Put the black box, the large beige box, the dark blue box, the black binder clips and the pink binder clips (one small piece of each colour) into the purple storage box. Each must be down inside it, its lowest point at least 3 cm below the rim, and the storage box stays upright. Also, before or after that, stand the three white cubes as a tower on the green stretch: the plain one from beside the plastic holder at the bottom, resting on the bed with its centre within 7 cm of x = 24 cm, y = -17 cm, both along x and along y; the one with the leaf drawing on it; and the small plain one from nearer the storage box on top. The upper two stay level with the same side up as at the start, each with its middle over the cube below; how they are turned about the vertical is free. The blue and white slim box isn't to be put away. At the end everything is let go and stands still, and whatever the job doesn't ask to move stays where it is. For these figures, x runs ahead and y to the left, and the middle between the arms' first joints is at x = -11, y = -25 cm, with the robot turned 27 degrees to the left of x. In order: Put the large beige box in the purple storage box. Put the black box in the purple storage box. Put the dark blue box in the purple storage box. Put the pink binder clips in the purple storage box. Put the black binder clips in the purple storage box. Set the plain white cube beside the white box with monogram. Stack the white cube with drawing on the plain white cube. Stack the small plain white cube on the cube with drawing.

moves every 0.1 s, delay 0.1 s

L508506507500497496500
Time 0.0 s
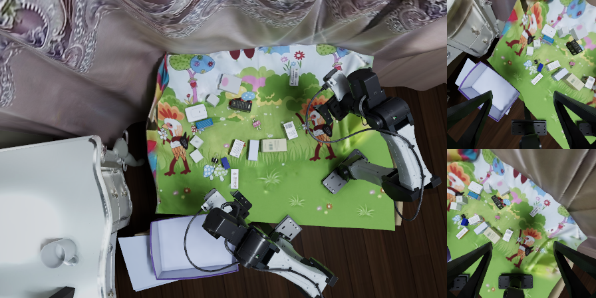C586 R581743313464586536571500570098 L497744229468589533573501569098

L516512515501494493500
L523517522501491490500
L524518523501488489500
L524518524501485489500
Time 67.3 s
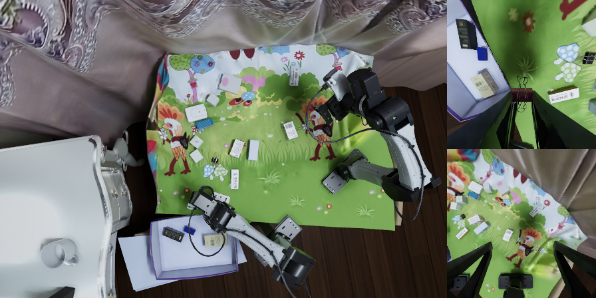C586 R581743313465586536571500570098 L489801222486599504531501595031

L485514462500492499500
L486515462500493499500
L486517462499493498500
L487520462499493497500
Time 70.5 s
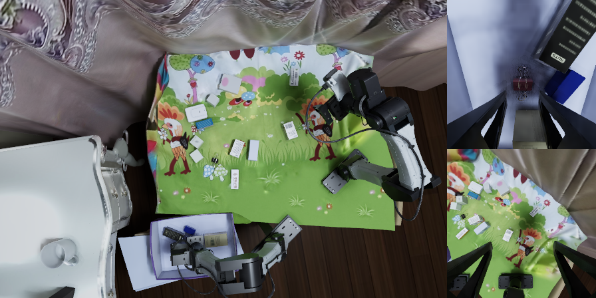C586 R581743313465586536571500570098 L469841177485599498492500600052

L502502500
L498501500
L495501499
L491500499
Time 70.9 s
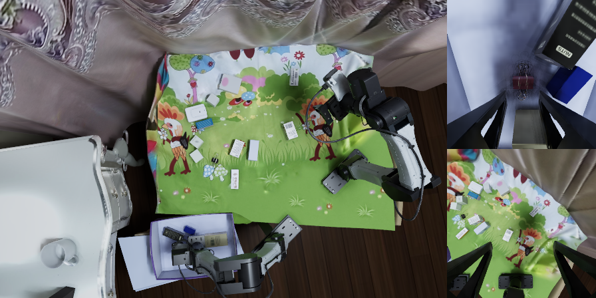C586 R581743313465586536571500570098 L470843177486599499492500600052

L489498498
L487495498
L488494499
L490495499
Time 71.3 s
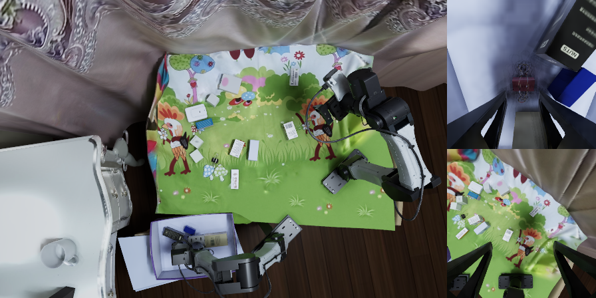C586 R581743313465586536571500570098 L470844177487599499492500600052

L490495499
L491495499
L492496499
L496498500
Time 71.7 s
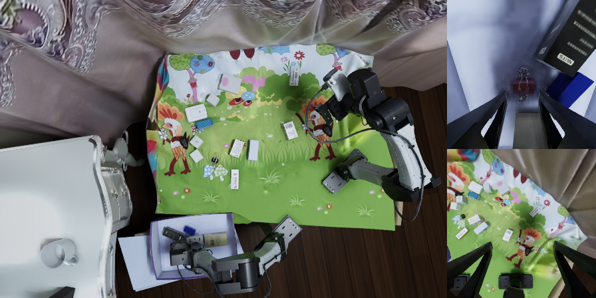C586 R581743313465586536571500570098 L468843177486599499492500600052

L498499500
hold
hold
L498495500
L496490500
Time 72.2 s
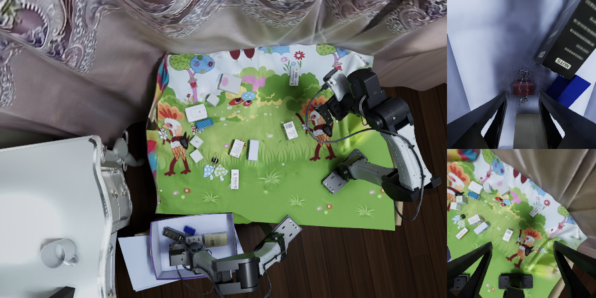C586 R581743313465586536571500570098 L467842177486599499492500600052

L493482499
L490474499
L491462501499501504500
L490452503499503506500
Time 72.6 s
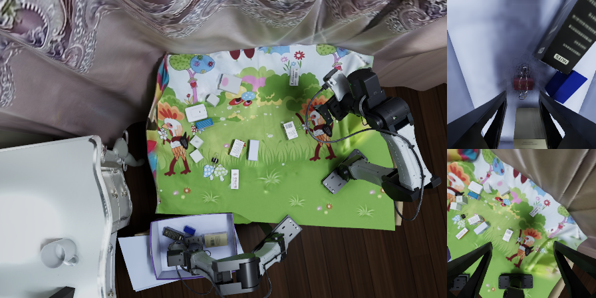C586 R581743313465586536571500570098 L468840177492600499492500600052

L493448510499507507500
L497450516499511506500
L501455525499517505500
L501458531499522504500
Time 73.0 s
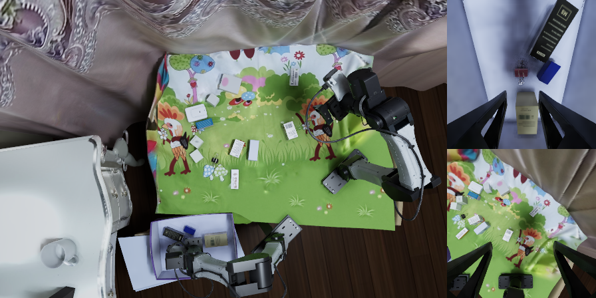C586 R581743313465586536571500570098 L470826179491600500496500600052

L500462535499525505500
L500465537499526505500
L502468539499527504500
L503470540500528504500
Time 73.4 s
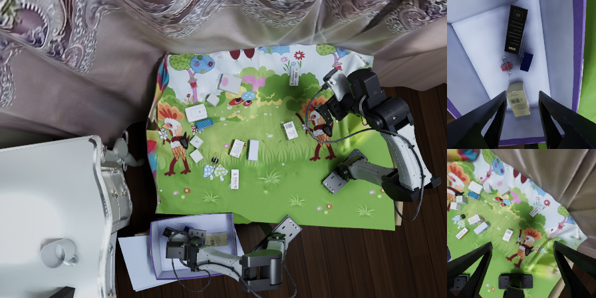C586 R581743313465586536571500570098 L472817190492600501519501598052

L503472540500529504500
L503472541500529504500
L504474542500529504500
L504475542501529505500
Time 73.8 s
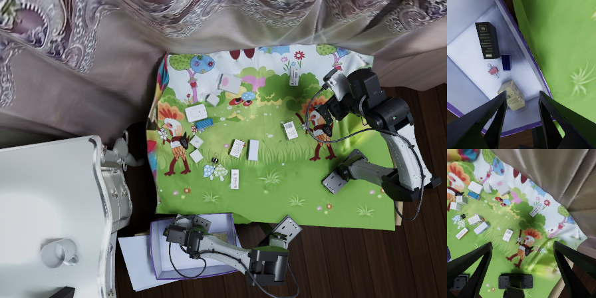C586 R581743313465586536571500570098 L475811202494600503546500589052

L505477541501529505500
L506477541501529504500
L507478541501529504500
L506479542502529503500
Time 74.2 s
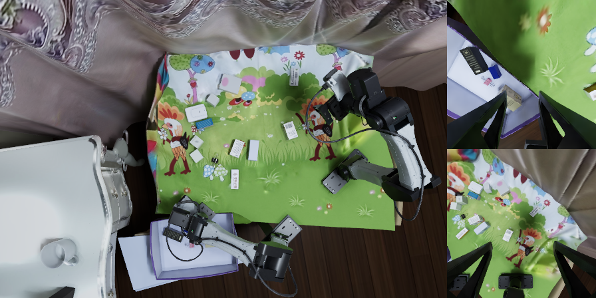C586 R581743313465586536571500570098 L478806215495600504569500572052

L508482542502529503500
L508484542502529502500
L510488541501529501500
L510491541500530500500
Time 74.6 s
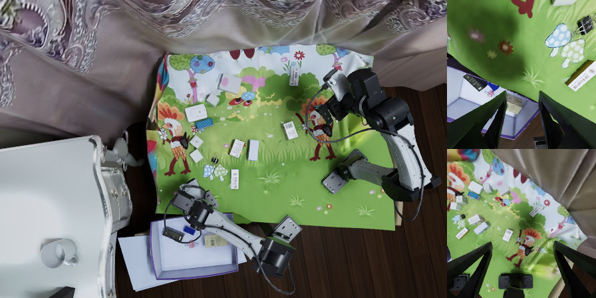C586 R581743313465586536571500570098 L480801228495600506586501550052

L511492541500530500500
L511492542500530500500
L511492542501529500500
L511492542501529500500
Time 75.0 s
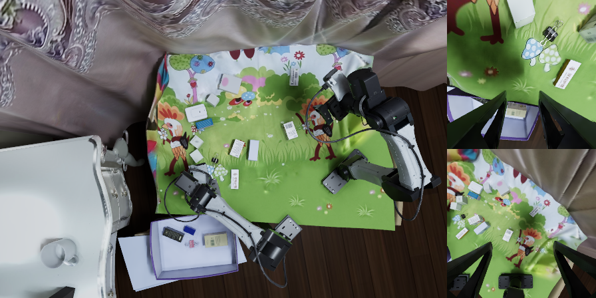C586 R581743313465586536571500570098 L483798240498600506597500523052

L512494541501530500500
L512495541501530500500
L513498541501530500500
L513500541501530500500
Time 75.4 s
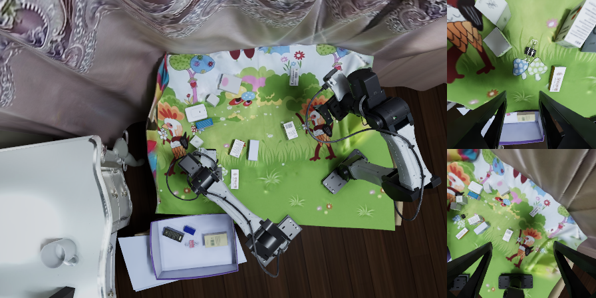C586 R581743313465586536571500570098 L486796253501600506600499495052

L512508536501527499500
L511514530501523499500
L509516522501518499500
L507515515501513499500
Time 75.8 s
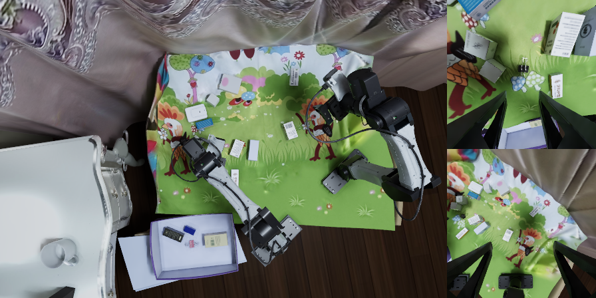C586 R581743313465586536571500570098 L490800263504600504596497472052

L504513511502508501500
L503512508502505501500
L506513504501504499500
L509516500499504498500
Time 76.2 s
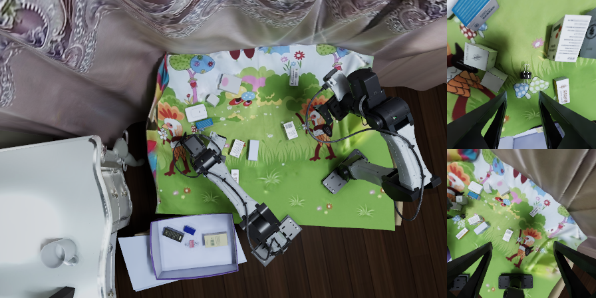C586 R581743313465586536571500570098 L489802266502600507594500466052

L510517500499504498500
L510518500499504498500
L510518499499503498500
L510515499498503498500
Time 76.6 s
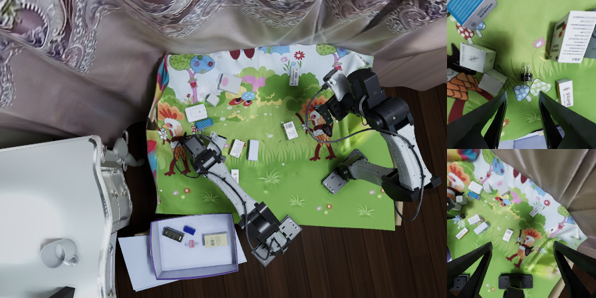C586 R581743313465586536571500570098 L489805266502600507594500466052

L510512499498503497500
L509509500499503498500
L509508500499503498500
L509507500499503498500
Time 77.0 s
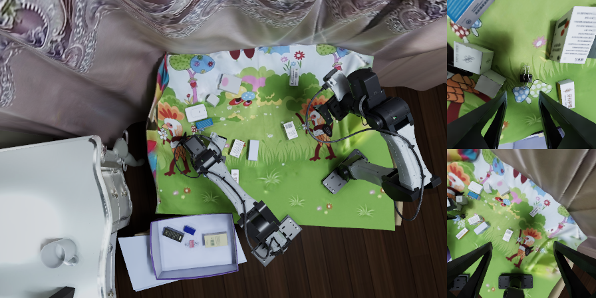C586 R581743313465586536571500570098 L489807266503600507594500466052

L509507500499503498500
L508506501499503498500
L505504500
L502503500
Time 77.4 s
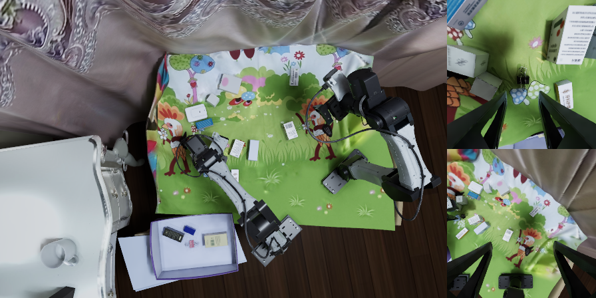C586 R581743313465586536571500570098 L491808266504600506593498464052

hold
hold
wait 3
L500509500
L500516500
